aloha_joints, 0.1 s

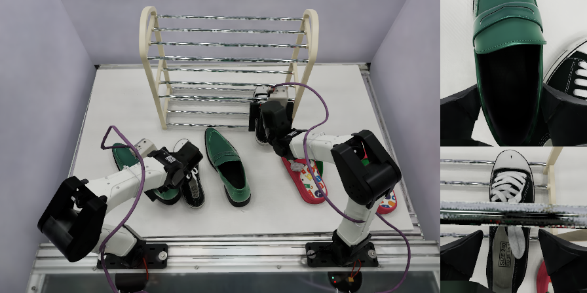R joints 32 105 56 20 28 15, 442 -116 89, 89 0 -45, 0 -100 0, 86. L joints -39 79 43 -51 -42 -86, 221 240 66, 45 49 -75, 75 -67 1, 77. Camera -169 48 948, 50 0 -87, -1 -100 0
[-0.680, 1.373, 0.749, -0.897, -0.733, -1.507, 0.87, 0.552, 1.837, 0.971, 0.344, 0.486, 0.267, 0.98]

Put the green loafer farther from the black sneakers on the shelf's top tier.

[-0.654, 1.294, 0.852, -1.026, -0.779, -1.430, 0.75, 0.596, 1.699, 0.906, 0.172, 0.557, 0.326, 0.98]
